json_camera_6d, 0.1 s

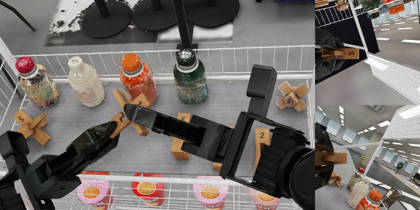R -39 10 696, -84 -29 46, 42 17 89, 24. L -75 40 707, 77 -61 -21, -40 -18 -90, 8. Camera 733, -19 -58 -79
{"right": {"position": [-0.039, 0.010, 0.696], "rotation": [0.334, -0.942, 0.020, 0.424, 0.170, 0.890], "gripper": 0.024}, "left": {"position": [-0.075, 0.040, 0.707], "rotation": [-0.508, -0.773, 0.381, -0.395, -0.184, -0.900], "gripper": 0.008}}

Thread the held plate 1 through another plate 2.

{"right": {"position": [-0.040, 0.011, 0.696], "rotation": [0.329, -0.944, 0.022, 0.422, 0.168, 0.891], "gripper": 0.042}, "left": {"position": [-0.075, 0.040, 0.707], "rotation": [-0.509, -0.772, 0.382, -0.394, -0.185, -0.900], "gripper": 0.000}}
